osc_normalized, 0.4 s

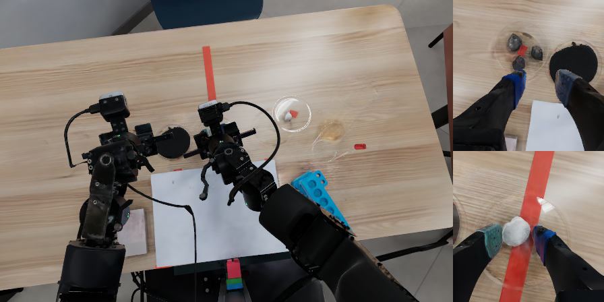R 388 17 16, 61 15 -78, 24 -97 1, 28. L 357 180 111, 46 7 -88, 14 -99 -1, 28. Camera 150 15 748, 24 -3 -97, -11 -99 0

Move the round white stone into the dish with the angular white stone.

[-0.003, -0.008, 0.131, 0.001, 0.002, 0.001, 1.00, 0.000, 0.000, 0.000, 0.000, 0.000, 0.000, 0.41]
